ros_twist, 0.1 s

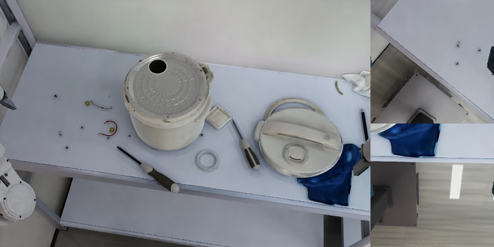R 417 -412 212, 3 2 -100, 3 -100 -2, 94. L 415 433 209, 31 2 -95, 63 -75 18, 94. Camera 65 -57 983, 46 7 -88, 16 -99 0

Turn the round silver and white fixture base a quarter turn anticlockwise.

right_twist: {linear: {x: 0.003, y: 0.007, z: 0.006}, angular: {x: 0.00, y: -0.02, z: 0.02}}
right_gripper: {position: 0.094}
left_twist: {linear: {x: 0.014, y: 0.012, z: -0.005}, angular: {x: -0.05, y: 0.07, z: 0.09}}
left_gripper: {position: 0.094}
